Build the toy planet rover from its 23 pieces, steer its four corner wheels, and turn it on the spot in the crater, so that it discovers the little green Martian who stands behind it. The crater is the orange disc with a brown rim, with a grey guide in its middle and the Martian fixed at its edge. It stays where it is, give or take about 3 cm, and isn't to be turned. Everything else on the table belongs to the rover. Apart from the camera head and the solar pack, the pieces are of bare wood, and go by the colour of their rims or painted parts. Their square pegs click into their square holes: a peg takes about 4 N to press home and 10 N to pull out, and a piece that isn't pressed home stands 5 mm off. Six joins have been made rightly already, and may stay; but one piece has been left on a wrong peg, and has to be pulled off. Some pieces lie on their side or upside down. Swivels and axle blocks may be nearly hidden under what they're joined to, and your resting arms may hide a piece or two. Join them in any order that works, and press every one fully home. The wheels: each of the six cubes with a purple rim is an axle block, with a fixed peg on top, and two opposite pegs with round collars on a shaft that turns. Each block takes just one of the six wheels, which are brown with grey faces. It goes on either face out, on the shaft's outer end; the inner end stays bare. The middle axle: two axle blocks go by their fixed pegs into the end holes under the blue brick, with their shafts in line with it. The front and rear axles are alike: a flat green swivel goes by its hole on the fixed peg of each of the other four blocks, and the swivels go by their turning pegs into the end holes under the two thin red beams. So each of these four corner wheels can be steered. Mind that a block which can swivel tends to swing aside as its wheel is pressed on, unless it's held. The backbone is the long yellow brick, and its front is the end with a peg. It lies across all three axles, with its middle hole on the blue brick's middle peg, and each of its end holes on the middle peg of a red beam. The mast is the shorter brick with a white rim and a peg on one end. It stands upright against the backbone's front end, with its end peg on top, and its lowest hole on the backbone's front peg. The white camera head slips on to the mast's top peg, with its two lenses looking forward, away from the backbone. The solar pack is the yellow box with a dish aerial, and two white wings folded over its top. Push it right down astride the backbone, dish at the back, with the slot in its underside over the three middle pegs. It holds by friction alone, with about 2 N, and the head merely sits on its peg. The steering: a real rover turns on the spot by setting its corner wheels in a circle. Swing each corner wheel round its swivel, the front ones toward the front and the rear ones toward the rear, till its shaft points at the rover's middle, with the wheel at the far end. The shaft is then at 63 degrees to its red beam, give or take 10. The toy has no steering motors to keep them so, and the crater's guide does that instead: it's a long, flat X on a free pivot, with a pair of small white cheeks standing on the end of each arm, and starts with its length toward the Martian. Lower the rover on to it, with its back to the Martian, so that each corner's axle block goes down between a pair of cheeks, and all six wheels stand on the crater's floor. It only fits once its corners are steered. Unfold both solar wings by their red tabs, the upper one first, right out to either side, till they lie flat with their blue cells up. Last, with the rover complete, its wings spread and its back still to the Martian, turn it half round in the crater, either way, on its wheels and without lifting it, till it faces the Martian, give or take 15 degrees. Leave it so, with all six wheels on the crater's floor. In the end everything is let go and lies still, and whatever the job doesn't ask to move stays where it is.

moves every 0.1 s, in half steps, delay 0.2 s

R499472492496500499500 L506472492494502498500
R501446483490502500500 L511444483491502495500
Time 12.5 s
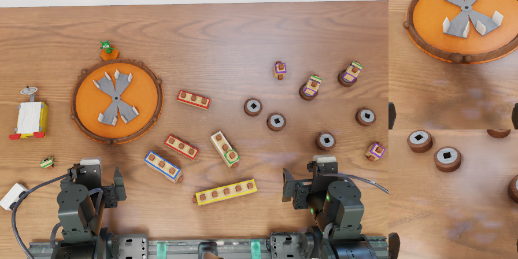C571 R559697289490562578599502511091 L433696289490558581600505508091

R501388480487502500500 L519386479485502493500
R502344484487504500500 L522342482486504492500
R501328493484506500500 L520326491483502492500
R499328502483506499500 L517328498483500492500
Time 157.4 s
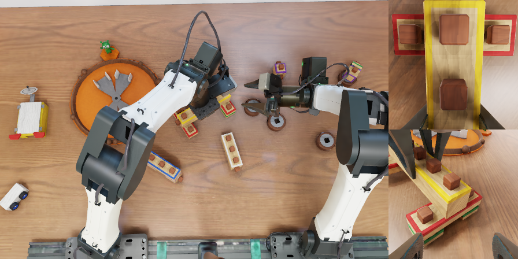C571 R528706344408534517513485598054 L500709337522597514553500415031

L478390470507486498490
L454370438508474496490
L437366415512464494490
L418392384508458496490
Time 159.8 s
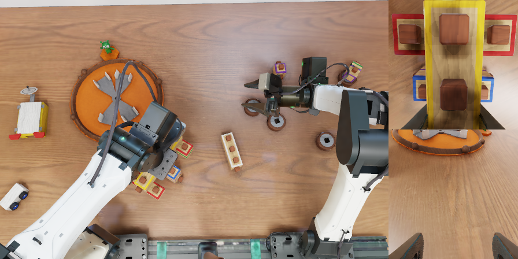C571 R528706344408534517513485598054 L472691296513597520585499447031

L500510503503500500490
L502522504507502498490
L502530501
L498534493
L499522494
L498512496
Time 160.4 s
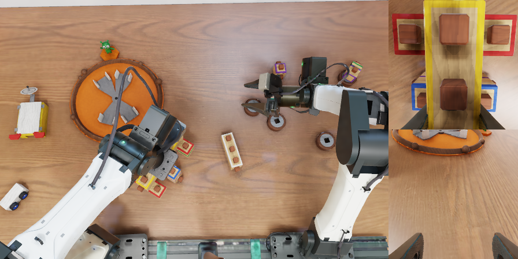C571 R528706344408534517513485598054 L473694297515596523585500447031

L501506498
L501506498
L501506498
L501506498
L500506497
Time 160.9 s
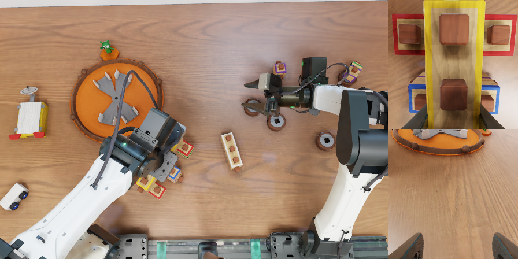C571 R528706344408534517513485598054 L472695296515596523585500447031

L498504499
hold
hold
hold
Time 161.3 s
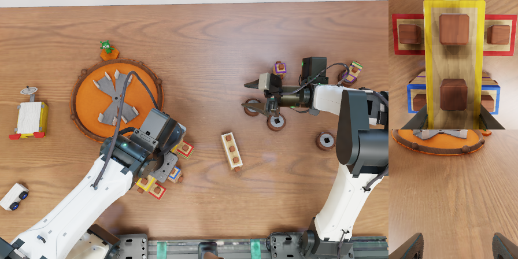C571 R528706344408534517513485598054 L472696296514596523585500447031

L500506500
L500508500
L498512499
L498514499
L498510499
L498508499
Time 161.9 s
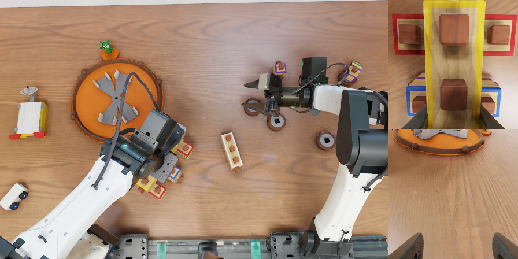C571 R528706344408534517513485598054 L473697296515596523585500447031

L498506499
L498504499
L500504500
L500504500
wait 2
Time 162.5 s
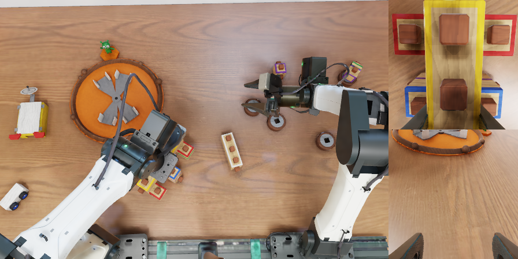C571 R528706344408534517513485598054 L472698296514596522585500447031

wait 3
L500502500
L500504500
L500506500
L498508499
L500508497
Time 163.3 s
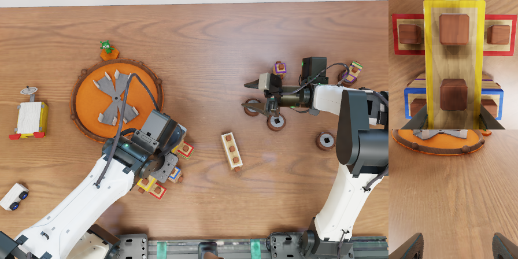C571 R528706344408534517513485598054 L473698297515596523584500446031

L500506497
L498504496
L498504496
L498504496
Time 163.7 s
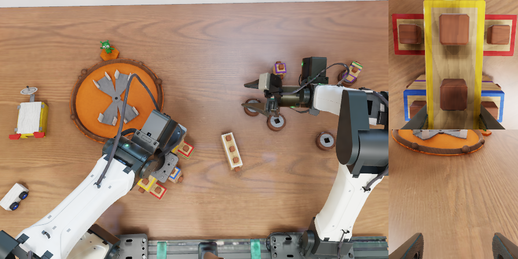C571 R528706344408534518513485598054 L473698297515596523584500446031

L498504496
L498504496
L498504496
L498504496
L498504496
L498504496
L498504496
L497504495
L496504492
L496504492
L495504491
L496504489
L496504489
L495504491
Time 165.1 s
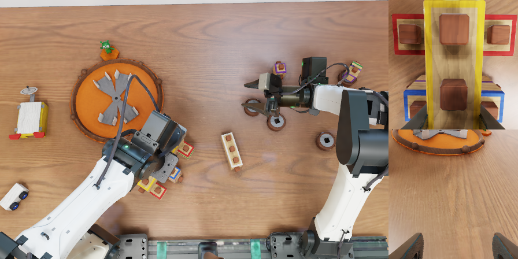C571 R528706344408534518513485598054 L473698296515596524584500446031

L496506492
L496506492
L496504492
L496504492
L498504493
L498504493
L498504493
L498504493
L496504492
L495504491
L496504489
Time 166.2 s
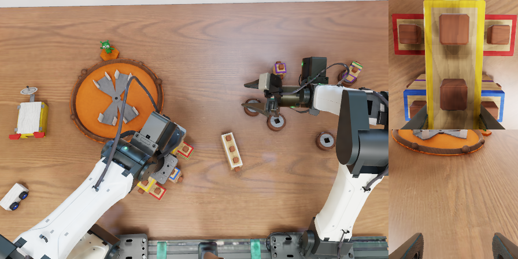C571 R528706344408534518513485598054 L472698296515596524584501446031

L496504489
L497504490
L496504492
L498504493
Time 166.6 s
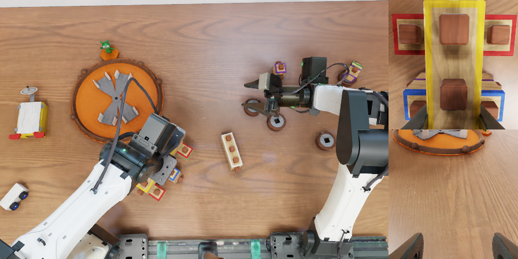C571 R528706344408534518513485598054 L472698295515596525584501446031

L498504493
L498504493
L498504493
L498504493
L498504493
L498504493
L498504493
L497504490
L496504489
L497504488
L497504488
L497506488
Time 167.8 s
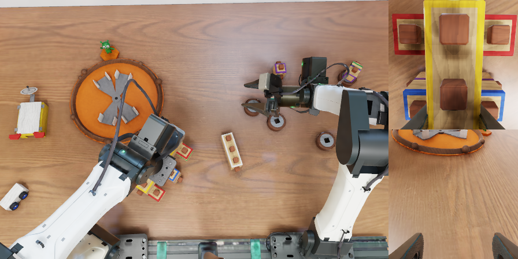C571 R528706344408534518513485598054 L472698295515596525584501446031

L497506490
L497506490
L499506492
L499504492
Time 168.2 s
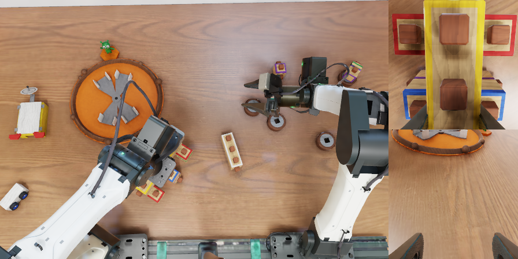C571 R528706344408534518513485598054 L471698295515596525584501446031

L499504492
L499506492
L499504492
L499504492
L499498492
L501490493
L502478497
L506464505501500498490
L512450517507500495490
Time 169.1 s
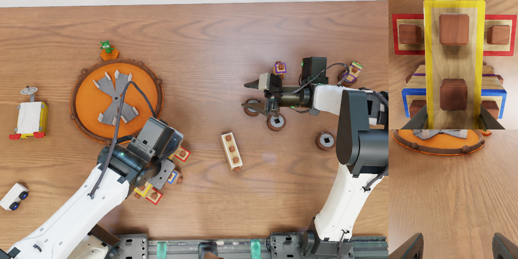C571 R528706344408534518513485598054 L470698292512597521584501446031

L521436532515500491490
L524438537516500490490
L521446535516500490490
L519454531515500491490
